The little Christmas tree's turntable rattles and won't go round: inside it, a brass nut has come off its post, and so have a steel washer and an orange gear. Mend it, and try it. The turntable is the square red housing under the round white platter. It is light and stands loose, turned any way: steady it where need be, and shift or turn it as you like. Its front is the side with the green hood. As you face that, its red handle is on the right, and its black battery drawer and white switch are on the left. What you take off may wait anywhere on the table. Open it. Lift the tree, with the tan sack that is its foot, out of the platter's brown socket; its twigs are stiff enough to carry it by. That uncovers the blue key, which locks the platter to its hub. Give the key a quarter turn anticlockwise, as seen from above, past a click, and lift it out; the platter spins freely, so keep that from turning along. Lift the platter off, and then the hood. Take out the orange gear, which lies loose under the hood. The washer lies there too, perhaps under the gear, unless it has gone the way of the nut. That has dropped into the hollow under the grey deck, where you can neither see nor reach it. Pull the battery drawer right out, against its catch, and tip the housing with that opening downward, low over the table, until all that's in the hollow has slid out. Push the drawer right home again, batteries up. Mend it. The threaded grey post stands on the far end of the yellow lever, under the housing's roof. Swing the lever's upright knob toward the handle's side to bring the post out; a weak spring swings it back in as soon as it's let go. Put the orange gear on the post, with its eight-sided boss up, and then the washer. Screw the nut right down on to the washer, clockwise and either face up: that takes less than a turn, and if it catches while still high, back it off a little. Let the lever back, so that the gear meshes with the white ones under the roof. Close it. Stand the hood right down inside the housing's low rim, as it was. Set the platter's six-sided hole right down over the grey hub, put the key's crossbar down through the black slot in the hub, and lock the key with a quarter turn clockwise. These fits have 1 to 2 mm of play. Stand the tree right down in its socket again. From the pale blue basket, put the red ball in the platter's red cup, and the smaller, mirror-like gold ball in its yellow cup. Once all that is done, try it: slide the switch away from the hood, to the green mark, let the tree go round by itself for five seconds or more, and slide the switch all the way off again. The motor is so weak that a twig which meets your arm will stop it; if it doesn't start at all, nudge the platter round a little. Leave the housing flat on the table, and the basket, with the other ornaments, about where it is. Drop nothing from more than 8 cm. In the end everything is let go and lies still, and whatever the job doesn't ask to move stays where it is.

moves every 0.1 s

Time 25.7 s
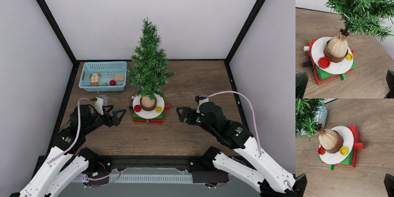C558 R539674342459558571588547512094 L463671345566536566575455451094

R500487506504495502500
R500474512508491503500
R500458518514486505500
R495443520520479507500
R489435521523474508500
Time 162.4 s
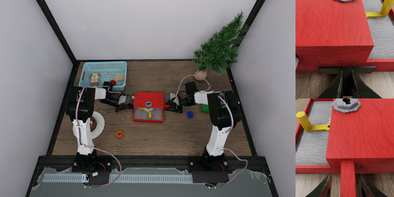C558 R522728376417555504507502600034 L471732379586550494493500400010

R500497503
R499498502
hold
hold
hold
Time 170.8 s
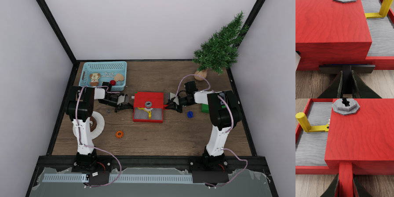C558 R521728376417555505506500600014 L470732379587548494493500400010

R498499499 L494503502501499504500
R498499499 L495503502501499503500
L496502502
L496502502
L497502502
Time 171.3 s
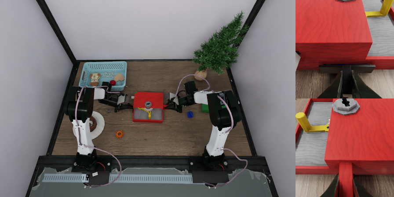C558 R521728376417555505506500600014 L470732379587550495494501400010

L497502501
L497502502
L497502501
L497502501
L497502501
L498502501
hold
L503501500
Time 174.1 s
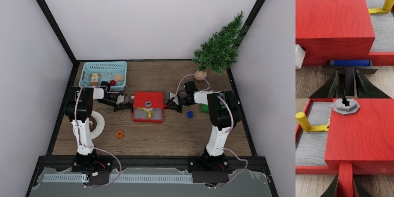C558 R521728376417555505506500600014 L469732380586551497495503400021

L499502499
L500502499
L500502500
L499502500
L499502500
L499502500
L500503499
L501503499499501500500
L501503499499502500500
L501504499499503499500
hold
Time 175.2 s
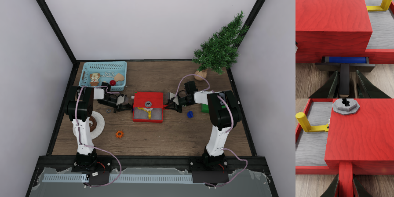C558 R521728376417555505506500600014 L468734378586551494494499400021

L501497503502502499500
L502494505504502499500
L502493506504501499500
L502494506504501499500
L501495504503501499500
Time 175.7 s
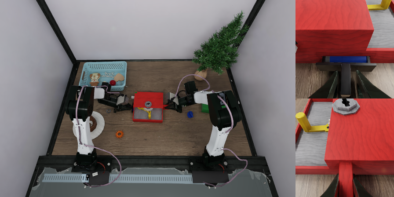C558 R521728376417555505506500600014 L468734379586551494493500400021

L501496502
L501497501
L501498500
hold
L500499500500500500495
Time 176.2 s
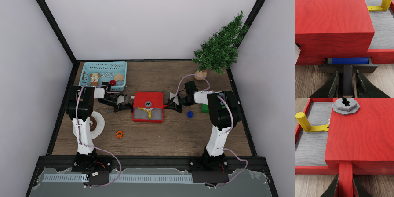C558 R521728376417555505506500600014 L469733379586550494492501400020

L500499500500500500495
L500499500500500500492
L500499500500500500493
L500499501500500500494
L500499501500500500495
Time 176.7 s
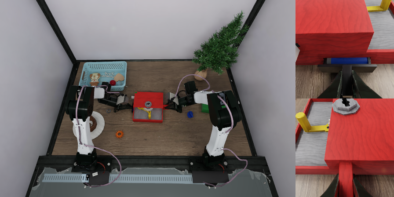C558 R521728376417555505506500600014 L469733379586550494492501400010

L500499501500500500495
L500499501501500500495
L500499502501500500506
hold
L500499502
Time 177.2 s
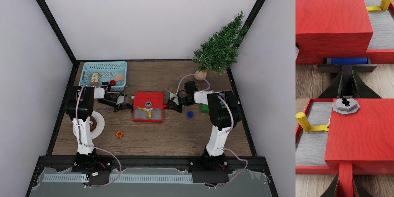C558 R521728376417555505506500600014 L469733379586550494492500400010

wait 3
L501500501
L501501501
L498501501
L495501501
L491501501
L489501501
L486502500
L482503501
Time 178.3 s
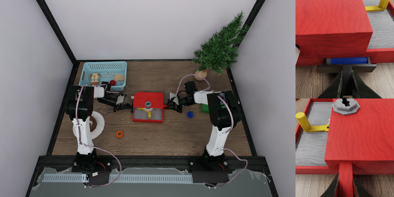C558 R521728376416555504506501600014 L468732378586551492490501400010

L478504502
R502501501 L474504504
R504502502 L469505505
R505502502 L464506505
R507503501 L459508505501497501500
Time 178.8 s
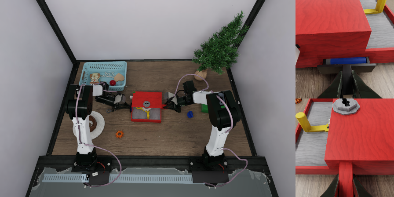C558 R518726376416553504505501600014 L465730378588547489488500401010

R509504501 L456510506502497503500
R511506500 L455513506502497505500
R513508500499502497490 L458515506502497507500
R515509499499502497490 L457517506502496508500
R517510499498502497490 L456518506502496509500
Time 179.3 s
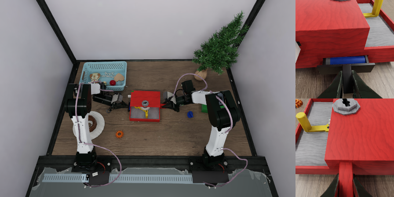C558 R516725376414552503503499600014 L463728378590542488487500401011

R517510499498503496490 L454519507502495509500
R518511499498503496490 L452520508502495510500
R519512498498503496490 L450521508502495510500
R520512498498503496490 L449522508502495511500
R521513498498503495490 L451522508502494511500
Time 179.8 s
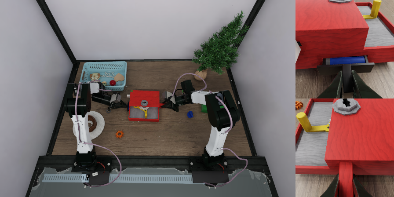C558 R515724377414551503503498600014 L461727378591540487486500401011

R522513498497503495490 L452523507502494512500
R523513498497504495490 L453524508502494512500
R523514498497504495490 L453524508502494512500
R523514498497504495490 L453524508502494512500
R524514498497504495490 L453524508502494513500
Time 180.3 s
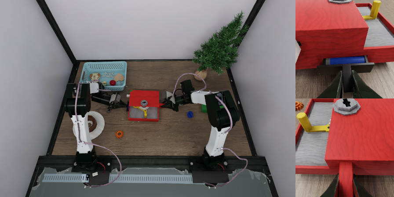C558 R515724377414551503502498600014 L461727378591539487486501401011

R524514498497504495490 L454525508502494513500
R524514498497504495490 L454525508502494513500
R524514498497504495490 L454525508502494513500
R524514498497504495490 L454525508502494513500
R524514498497504495490 L454525508502494513500
R524514498497504495490 L454525508502494513500
R524514498497504495490 L454525508502494513500
R524514498497504495490 L500500500500500500500
R524514498497504495490
R524514498497504495490 L497501500
R521514499498504494490 L493502502
R518514500499504494490 L491502502
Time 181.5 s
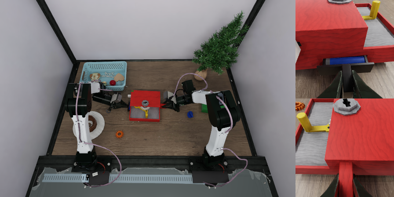C558 R516724376414550502503500600014 L463727378591539486485499401011

R518514500499504494490 L490502502
R518514500499504494490 L490502502
R519515500499504493490 L491505503502498503500
R521517501498505493490 L492508504502497505500
R523518501498505492490 L492511504502496506500
R523519501498506491490 L491514504501495508500
R522519499497505491490 L490516502501494510500
R522519500497506492490 L489516502501494511500
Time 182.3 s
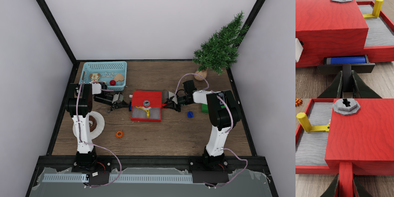C558 R519726376415552504505501600014 L465729379591541488487500401010

R522518500497506492490 L489516502501494512500
R522518501498506492490 L488518503501494513500
R522518502498506491490 L487520503501493514500
R521517502498506491490 L488519503501493514500
R521517502497506491490 L488519503501493515500
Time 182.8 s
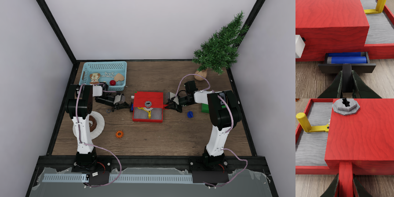C558 R521727376416555504506501600014 L466732379589545492491500400010

R521518503497507491490 L487521504500493516500
R519517502497507492490 L484519504500493514500
R517516502497506492490 L480517504500494512500
R515515501497506493490 L478516502500495511500
R514515500497505493490 L476516501500496510500
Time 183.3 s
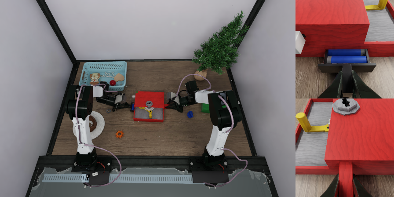C558 R523728377417555506507500600014 L466733380587549494493500400010

R514515500497505493490 L474515501500496510500
R512514500497505493490 L474515500500497510500
R510513499497504494490 L476514499500498509500
R509512499497504494490 L479514499500499509500
R508512499497503494490 L482514499500499509500
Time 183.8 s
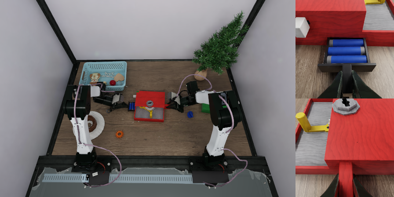C558 R524728377417555507508500600014 L462733381587550496495501400010

R508512499497503494490 L485514498500499508500
R507511499497503494490 L488514497499499508500
R507511499497503494490 L488514496498499508500
R507511499497503494490 L488514496498499508500
R507512499497503494490 L489514496498499508500
R507511499497503494490 L490513496499500507500
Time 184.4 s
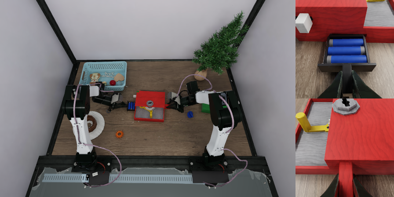C558 R524728377417555507508500600014 L460733382586551497496502400010

R507511499497503494490 L492513496499500507500
R507511499497503494490 L493512496499500506500
R507511499497502494490 L498509495498501504500
R507511499497502494490 L499508495498501503500
R506511499497502494490 L499507495498501502500
R506511499497502494490 L499507496
R506511499497502494490 L499507496
R506511499497502494490 L499507496
R506511499497502494490 L499506496
R506511499497502494490 L499506496
R506511499497502494490 L499506496
R506511499497502494490 L499507496
R506511499497502494490 L499507496
R506511499497502494490 L499506496
R504509498497501495490 L493505495
R502508498498501496490 L488504495498501501500
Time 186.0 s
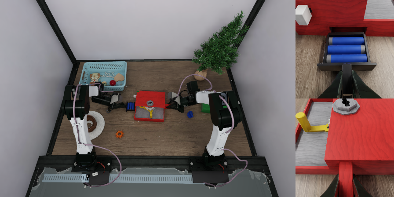C558 R524728377417555507509500600014 L458734382584554498496502400010

R499506498498500497490 L483503495498502500500
R497505497499499498490 L480502496498502499500
R497505497 L486502499499502498500
R495503497 L489500500499502497500
R494502497499498499490 L490500501500502496500
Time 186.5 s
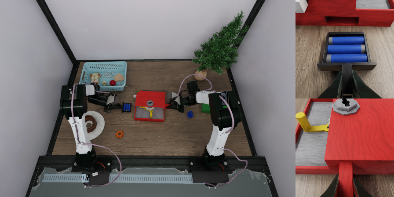C558 R524728377417555507509500600014 L452734380584554495494500400010

R493501497500498500490 L490499502500502496500
R492501497 L493499503500501496500
R491500497 L493498503500500496500
R490499496500497501490 L494498504500500495500
R489499496500497501490 L492497505500499495500
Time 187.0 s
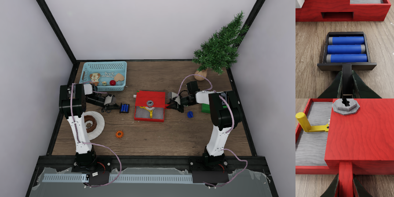C558 R524728377417555507509500600014 L449734379584554493491501400010

R488498496500496502490 L493497506500499494500
R488498496500496502490 L495497506500499495500
R488498496500496502490 L498497507499498495500
R488498496500496502490 L501497507499498495500
R488498496500496502490 L501497508499497495500
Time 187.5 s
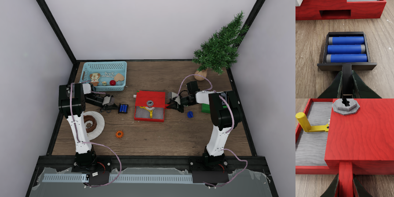C558 R524728377417555507509500600014 L447734379584554492489501401010

R490498497500497502490 L501497508499497495500
R491498498501497502490 L501497508499497495500
R491498498500497502490 L501497507500497495500
R491498498500497501490 L501497507501497496500
R491498498500497501490 L501497507502498497500
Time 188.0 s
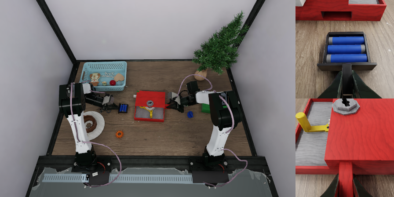C558 R524728377417555507509500600014 L447734379585551491491498400010

R491498498500497501490 L501498507503499499500
R492498498501497502490 L501498506
R494498497501498502490 L501498505
R495498497501498502490 L501498505
R495499497 L501498505
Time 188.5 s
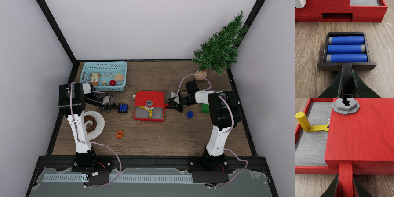C558 R523728377417556507508500600014 L447734379586551492491499400010

R496498497 L501498504
R496498497 L501498503
R497499497 L501498501
R497499497 L501498500
R498499498 L501498500
R498499497 L501498499
R498499497 L501498500
R498499497
R498499497
R498499497
R498499497
R498499497
R497493497500498500490
R497486497500498499490
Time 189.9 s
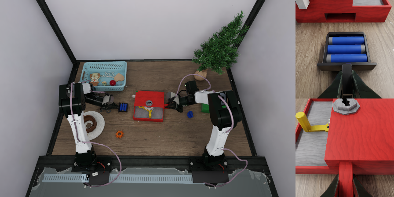C558 R522728377417556507508500600014 L447734380586551493492500400010

R496483496500498498490
R497481496
R497480494500499498490
R498479493500500498490
R493475483500500496490
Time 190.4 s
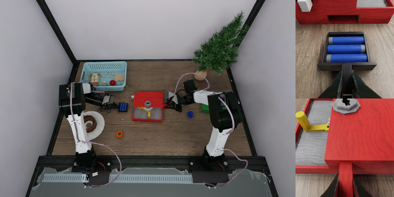C558 R521726376420560506508501600014 L447734380586551493492500400010

R489472474500499494490
R484469464499499492490
R482468460499499492490
R488472470500500495490
R490472476500501496490
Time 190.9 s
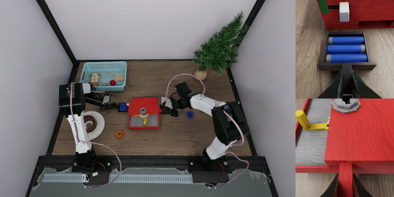C558 R514720363430571503505501600014 L447734381586551493492501400010

R491472479500502497490
R488468482499502495490
R486465483500501493490
R485462491499500491490
R486459497499500489490
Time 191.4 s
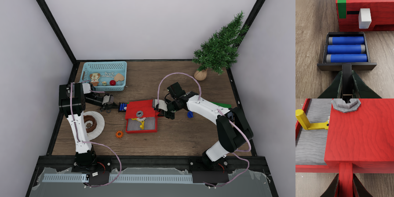C558 R509714357441581503506501600014 L447734381586551493492501400010

R486459500499501488490
R485459502499501488490
R484461502499501489490
R483462503499501489490
R482463503499501489490
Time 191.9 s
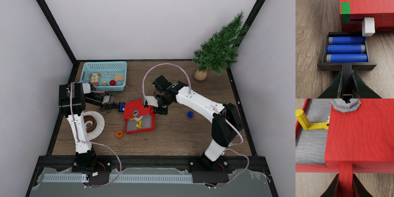C558 R503705357461592501506501600014 L447734381586551493492501400010

R482463503499501489490
R487470502499501494490
R494476502
R499482502500501504490
R499482503500501506490
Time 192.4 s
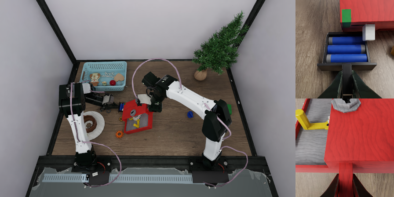C558 R499701357472596501506501600014 L447734381586551493492501400010

R499482503500501506490
R499482503500501506490
R498483503501501506490
R496484503501500506490
R495486503501500506490
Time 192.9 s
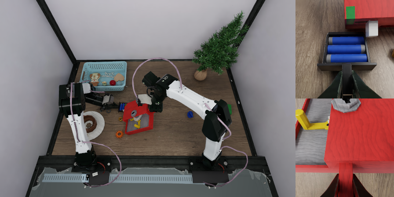C558 R500700356474596498506503600014 L447734381586551493492501400010

R494487504502500506490
R493488505503500507490
R491489506504500507490
R492490506504500506490
R492491507505500505490
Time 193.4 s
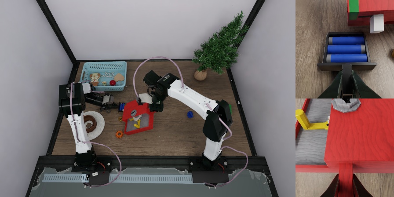C558 R500698356471596498507504600014 L447734381586551493492501400010

R494494506504500504490
R496497505503500502490
R497499503
hold
hold
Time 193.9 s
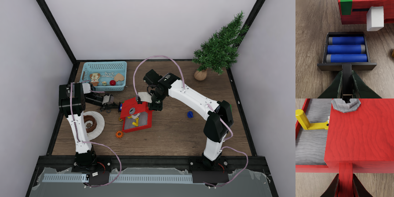C558 R499697357468595501507502600014 L447734381586551493492501400010

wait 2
R509509499500500507490
R517517499501500514490
R526527499501499521490
R528530501502498525490
R519532507504496528490
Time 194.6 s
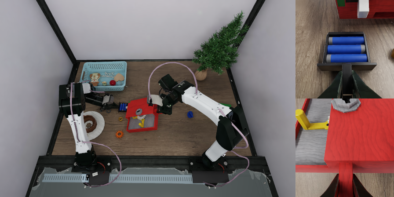C558 R510705356454589502512503599014 L447734381586551493492501400010

R511533511505494531490
R500522510505493525490
R499518515505493524490
R499515520506492524490
R498515516504492521490
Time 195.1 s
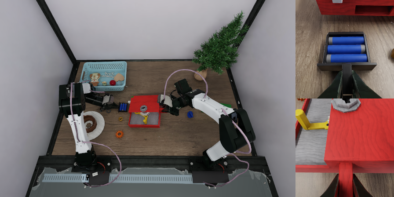C558 R516713364434575508512500599014 L447734381586551493492501400010

R504523518501493518490
R505527519499493517490
R504525517498492517490
R505523515498493516490
R502516513500493515490
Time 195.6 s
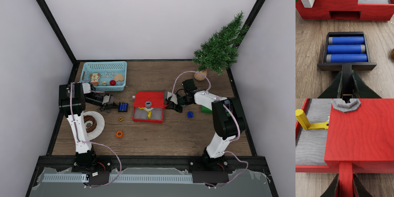C558 R522723374427567509513501599014 L447734381586551493492501400010

R496507509501492515490
R493504505501493513490
R492506498499493511490 L502498500500500502500
R491509493497494509490 L505495501500500505500
R491512491496494508490 L506493502500499508500
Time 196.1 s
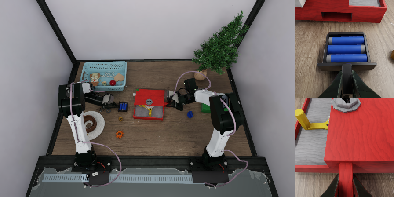C558 R523725378423563510510497599014 L447732381585552494492501400010

R492514491495495507490 L507494502500499510500
R493512490495495506490 L507498501500499511500
R494511489495496505490 L506502499498499511500
R495509489495496504490 L505505497497499511500
R496509489495496504490 L505506497497499511500
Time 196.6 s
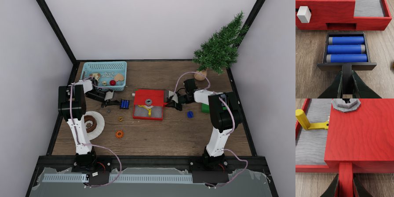C558 R522726379422561509509497600014 L450727383579562495491503400010

R496509489495496504490 L504507497498499510500
R496509488495496504490 L503507498499498509500
R496509489495497504490 L503508497499498509500
R497506490496497503490 L503509497499498509500
R498504492497498502490 L505509497499499509500
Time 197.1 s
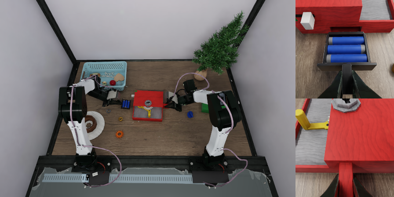C558 R521728378420559506507499600014 L452726383573569495492502400010

R499503493497499501490 L505509498499499508500
R500503493 L504509497499499508500
R501503494 L504509498499498508500
R501503494 L502509498499498507500
R501503495 L500509498499499505500
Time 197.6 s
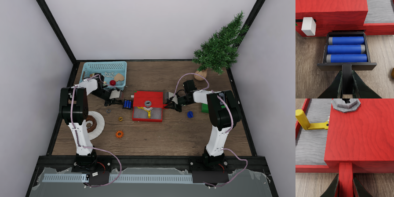C558 R521728377419558505506500600014 L455725382567574495491501400010

R501502496 L498510498499499504500
R501502497 L498511499
R501501498 L498510499
R501502498 L499510499
R501502498 L499509498
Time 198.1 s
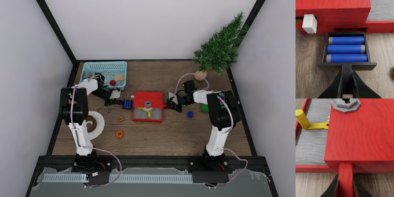C558 R521728377419558505506500600014 L454726382566575495492500400010

R501502498 L500508498
R501501498 L500505499
R501501498 L500503501
R501502498
R501501498
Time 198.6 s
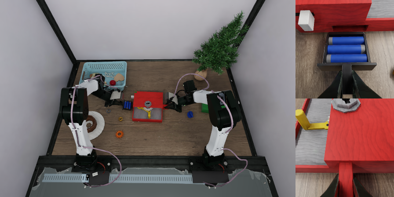C558 R521728377419558505506500600014 L454727382565576495492501400010

R501501498
R501501499
R501501499 L502501498
R501501499 L504500496500500502500
R501501499 L506500495
L508499493500499504500
L505496496501499503500
L502493500502499502500
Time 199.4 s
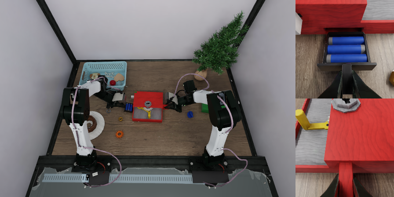C558 R521728377419558505506500600014 L457729379563577493492498400010

L499491503503499501500
L499492503503499501500
L499492503503499500500
L499492503503499500500
L499493502
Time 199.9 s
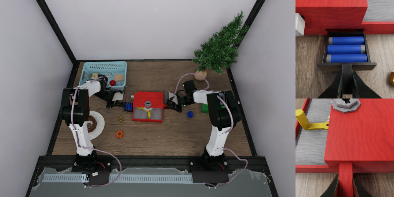C558 R521728377419558505506500600014 L457728380562578495493499400010

L499495501
hold
hold
L500502498
hold
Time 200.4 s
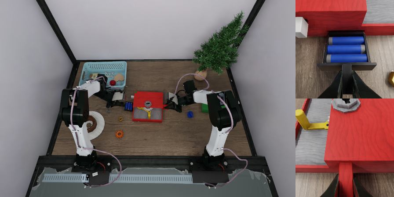C558 R521728377419558505506500600014 L457727380562578495493500400010

hold
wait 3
L502500501
L504500501
L505499500
L506500500
